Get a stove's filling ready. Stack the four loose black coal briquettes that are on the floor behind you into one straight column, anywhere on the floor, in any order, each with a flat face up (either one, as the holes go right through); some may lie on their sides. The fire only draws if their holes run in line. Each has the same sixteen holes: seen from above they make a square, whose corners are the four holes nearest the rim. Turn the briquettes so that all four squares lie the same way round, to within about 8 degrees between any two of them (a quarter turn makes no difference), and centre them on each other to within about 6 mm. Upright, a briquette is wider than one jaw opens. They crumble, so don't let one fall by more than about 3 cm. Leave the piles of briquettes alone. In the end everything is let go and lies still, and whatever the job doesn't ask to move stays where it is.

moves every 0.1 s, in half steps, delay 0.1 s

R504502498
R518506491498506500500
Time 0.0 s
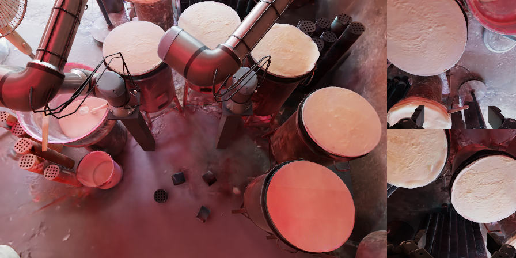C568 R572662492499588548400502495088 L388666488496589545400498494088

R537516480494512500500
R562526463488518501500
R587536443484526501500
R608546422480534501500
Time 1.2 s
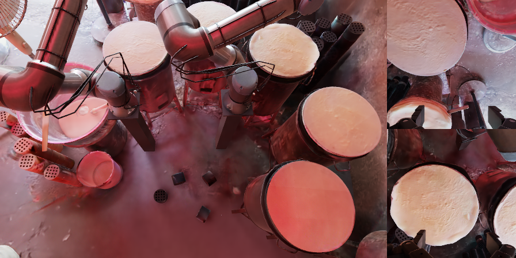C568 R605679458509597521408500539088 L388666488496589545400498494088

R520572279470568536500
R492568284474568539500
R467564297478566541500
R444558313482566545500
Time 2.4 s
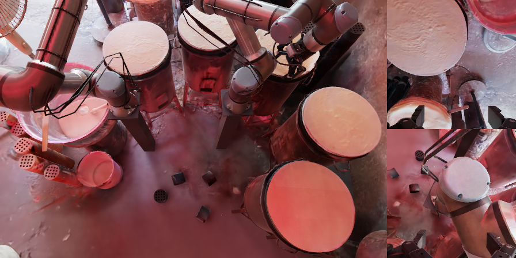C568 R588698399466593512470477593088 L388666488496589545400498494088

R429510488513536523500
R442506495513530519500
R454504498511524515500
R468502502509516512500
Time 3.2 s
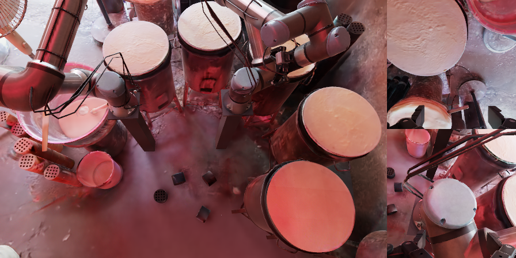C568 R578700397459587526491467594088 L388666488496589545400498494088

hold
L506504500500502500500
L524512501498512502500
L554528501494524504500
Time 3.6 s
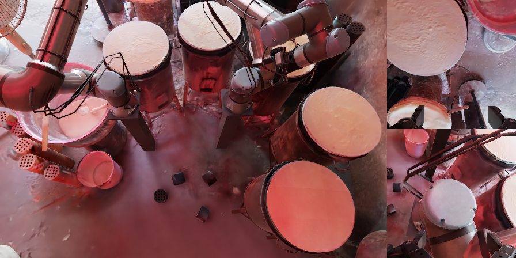C568 R578700397459587527492467594088 L388667488496589545400498494088

L590546501490540507500
L628566495486558509500
L661586483483576511500
L693604468479592513500
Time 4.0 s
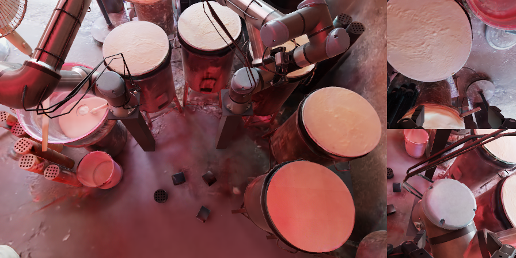C568 R578700397459587527492467594088 L399673488501591542401495513088

L713620444477606515500
L728632420475618519500
L678604428481592515500
L679610406481600517500
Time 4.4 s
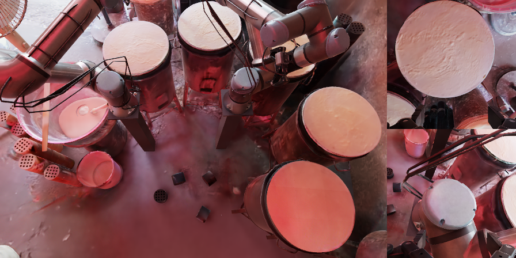C568 R578700397459587527492467594088 L425687481511595530417493555088

L676618380479608519500
L682632348477624521500
L641608370483600519500
L632614349483608519500
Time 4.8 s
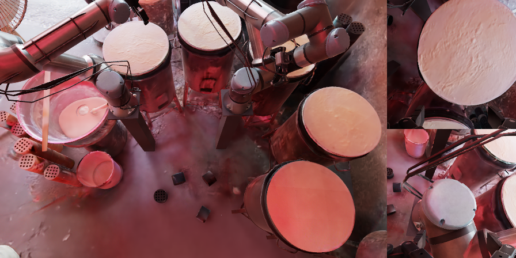C568 R578700397459587527492467594088 L446701467514598516449493586088

L617618329483614521500
L606628304481628523500
L577600340485602519500
L559604331485606521500
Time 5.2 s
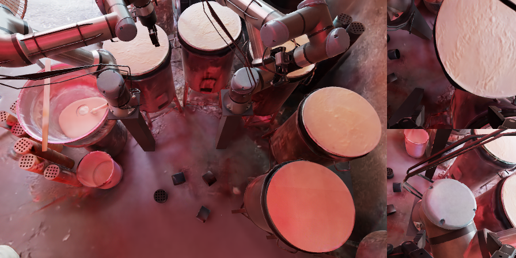C568 R578700397459587527492467594088 L459713450511599505488497599088

L539604326485608521500
L522608317485616523500
L504610316485620525500
L485604327485618525500
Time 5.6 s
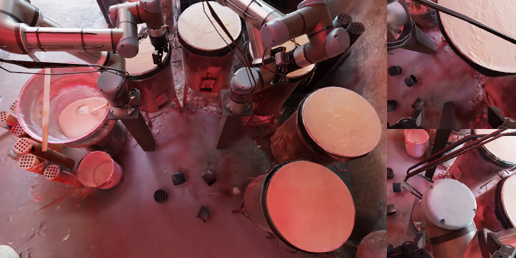C568 R578700397459587527492467594088 L465725429502600495533504594088

L472596343487608523500
L463584368489596521500
L460570392491582519500
L464556418493566514500
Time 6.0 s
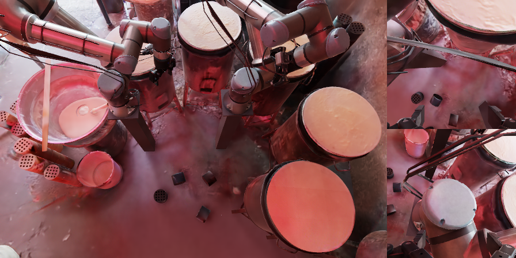C568 R578700397459587527492467594088 L463737410489599492571513569088

L471540441495548510500
L480526465496530506500
L487514481498518504500
L493508490498510502500
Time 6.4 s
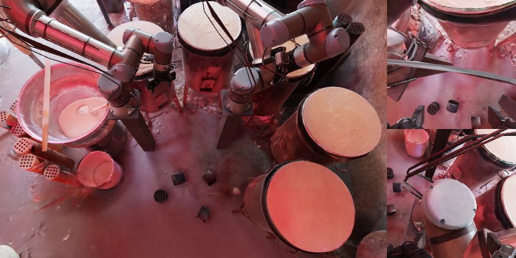C568 R578700397459587527492467594088 L459743402482598492584519551088

L498504494
hold
hold
L504502496
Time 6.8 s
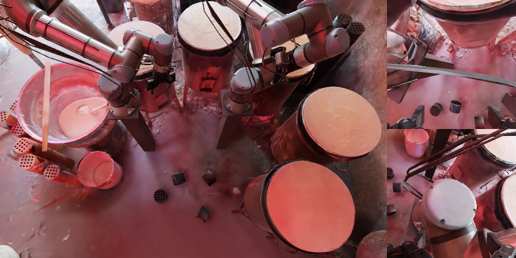C568 R578700397459587527492467594088 L459743401482598492585520549088

L515506487502508500500
L532514470502516498500
L553524449502528496500
L574538424502540494500
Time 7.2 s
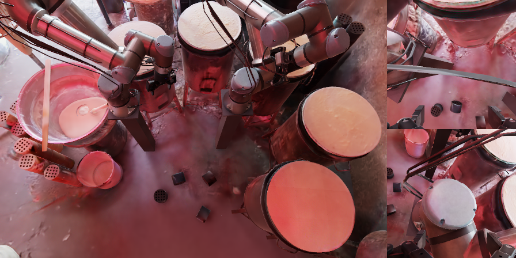C568 R578700397459587527492467594088 L461744399482598493587519545088

L588552395502552492500
L595568367502564492500
L595584339501574490500
L586602311501582488500
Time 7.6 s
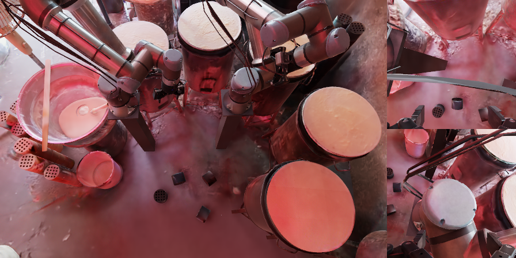C568 R578700397459587527492467594088 L472751386484599498596516524088

L571620288501588488500
L547596329501570490500
L526610318499572490500
L504622308499578490500
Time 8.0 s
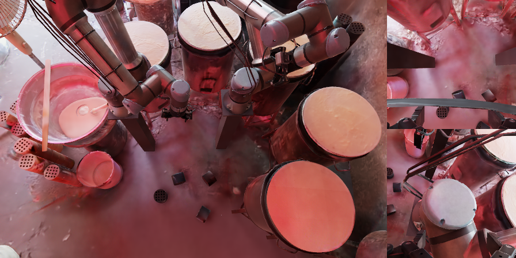C568 R578700397459587527492467594088 L480764363488599503599512491088

L481644289499586488500
L477618331499570490500
L455630328499574490500
L431640331497576490500
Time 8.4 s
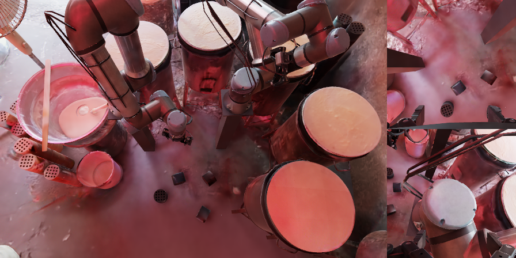C568 R578700397459587527492467594088 L478779340494600506591508460088

L407654329497584490500
L385664336497588488500
L405628379498568492500
L396626395498566492500
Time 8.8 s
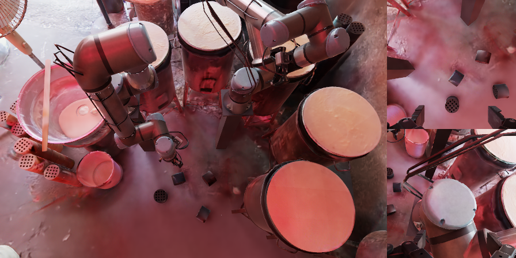C568 R578700397459587527492467594088 L467797320500600506572504431088

L393620414498564492500
L388622424496564492500
L388616438496562492500
L397604451496554492500
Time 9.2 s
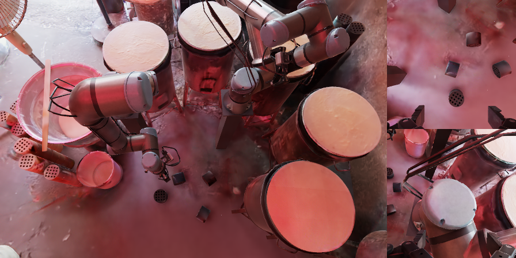C568 R578700397459587527492467594088 L454812310505600504552501415088

L416584466498544494500
L439562477498532496500
L461540486498522498500
L477522491500512498500
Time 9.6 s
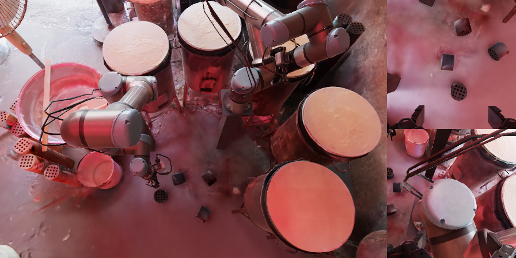C568 R578700397459587527492467594088 L445821306507600502536500407088

L490512495500506498500
L496506496
hold
hold
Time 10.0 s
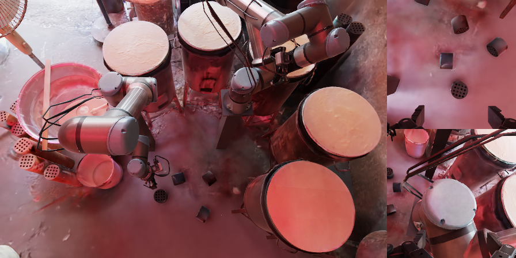C568 R578700397459587527492467594088 L443823306508600502533499406088

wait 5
L502506498
L509530487
L523566473500500502500
L538610458500502504500
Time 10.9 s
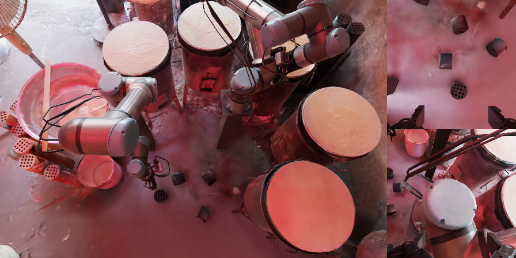C568 R578700397459587527492467594088 L443824305508600502533499406088

L555658451
L572706452500502506500
L586750465500502508500
L569704480500502506500
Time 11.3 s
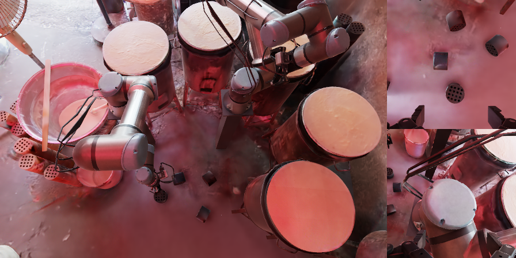C568 R578700397459587527492467594088 L449841299507600502533500406088

L576730502498502506500
L580750528498502506500
L564702529
L565728553
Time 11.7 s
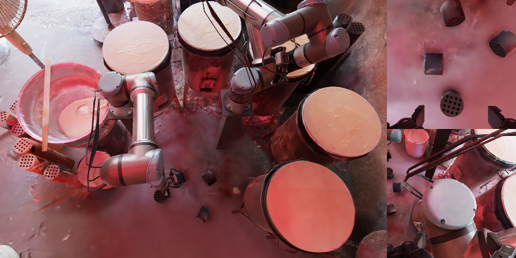C568 R578700397459587527492467594088 L460873298504600502532500405088

L562742579498502506500
L548692570
L543704590
L534700604498502504500
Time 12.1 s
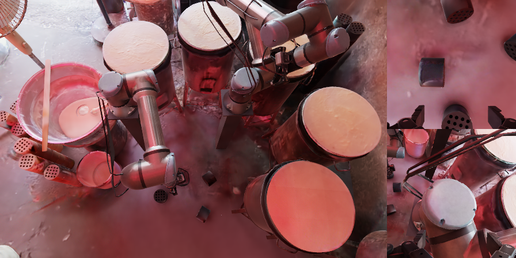C568 R578700397459587527492467594088 L467899306502600501532500405088

L528696615
L520676613498502504500
L511636594
L505590564
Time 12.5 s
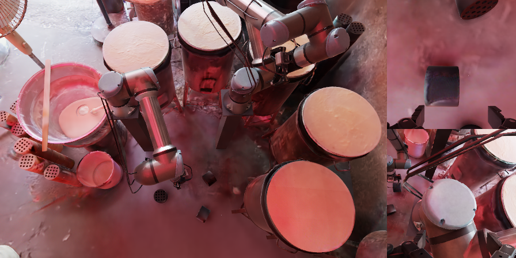C568 R578700397459587527492467594088 L470921319501600500531500405088

L502552538
L501526520
L501512510
L500506506
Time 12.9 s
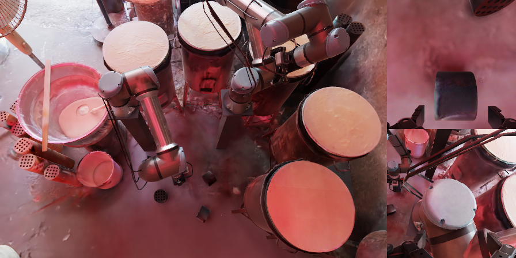C568 R578700397459587527492467594088 L471927323500600500531500405088

hold
hold
hold
hold
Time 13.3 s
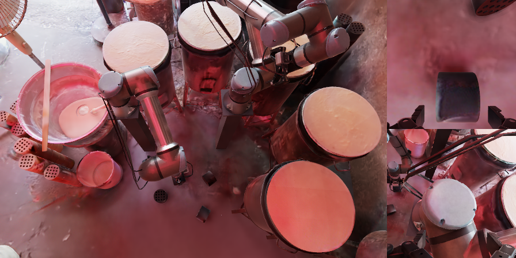C568 R578700397459587527492467594088 L470928324500600500531500405088

hold
hold
hold
hold
L500498496
L500498496
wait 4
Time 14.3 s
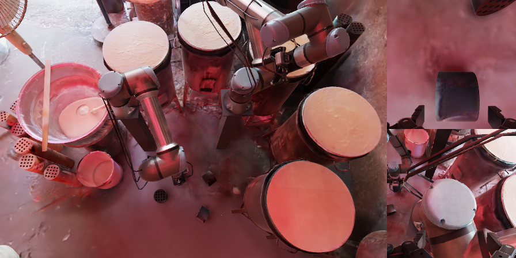C568 R578700397459587527492467594088 L470928323500600500531500405088

hold
L502510498
L504518496
L504518496
L502524502
L502526502
L502526504
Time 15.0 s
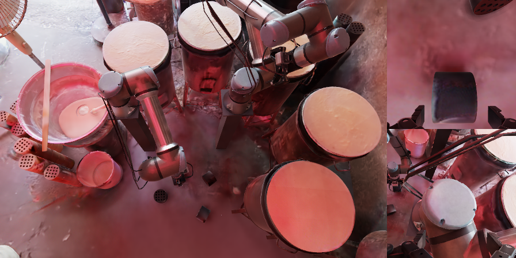C568 R578700397459587527492467594088 L471929322500600500531500405088

L502526504
L500524504
L500524506
L500522506
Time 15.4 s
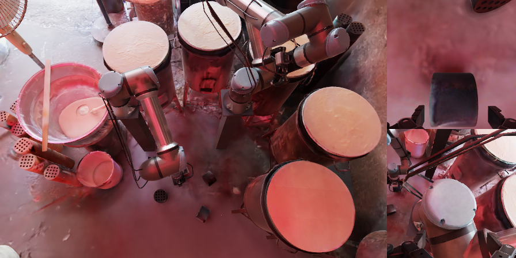C568 R578700397459587527492467594088 L471932322500600500531500405088

L500520506
L500520506
L500518506
L498516506
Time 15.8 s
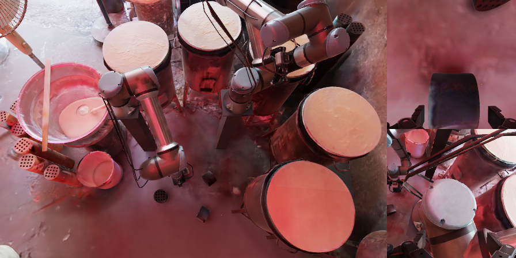C568 R578700397459587527492467594088 L471934322500600500531500405088

L498516506
L498514506
L498512506
L498512506
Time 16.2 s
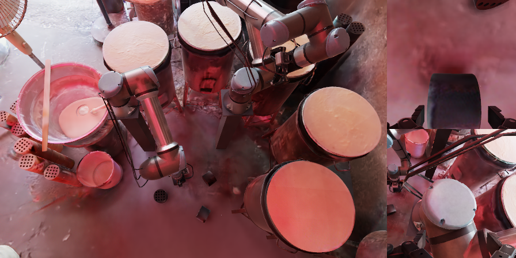C568 R578700397459587527492467594088 L471936322500600500531500405088

L500512506
L500512504
L500510504
L498510506
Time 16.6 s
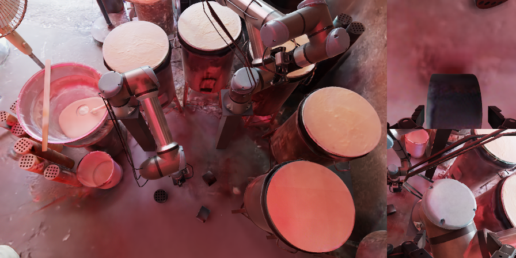C568 R578700397459587527492467594088 L471937322500600500531500405088

L498510506
L498512506
L498512506
L498512506
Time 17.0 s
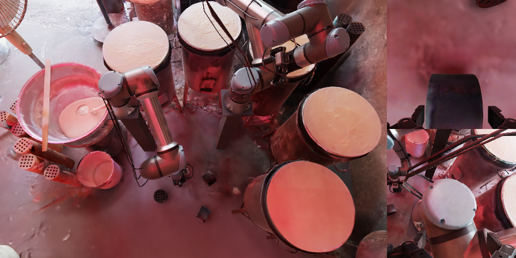C568 R578700397459587527492467594088 L471938322500600500531500405088

L498510506
L498508506
L500506506
L500504504
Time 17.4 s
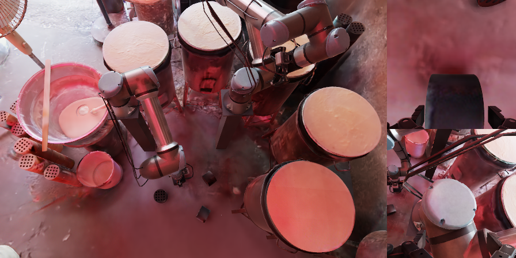C568 R578700397459587527492467594088 L471939322500600500531500405088

L500504504
L500502504
hold
hold
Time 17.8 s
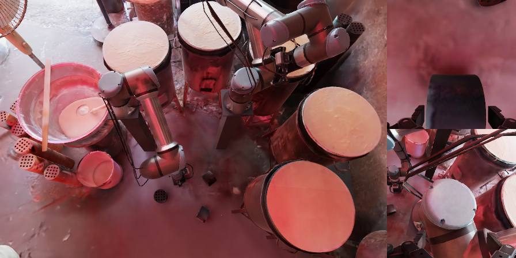C568 R578700397459587527492467594088 L471939323500600500531500405088

hold
L500498500500500500462
L500498500498500500462
L500498498498500500462
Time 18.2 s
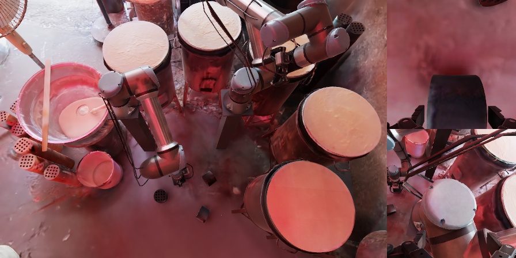C568 R578700397459587527492467594088 L471939323500600500531500405088

hold
L500490498500500500470
L498484498500500500476
L500474498500500500476
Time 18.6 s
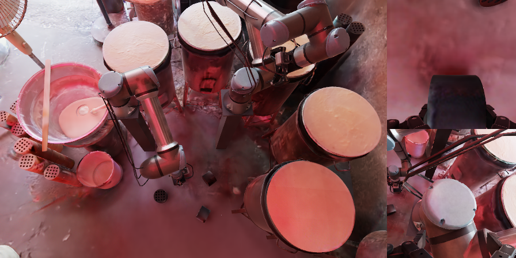C568 R578700397459587527492467594088 L471939324500600500531500405075

L502468494500500500476
L502464494
L502464494
L502472494
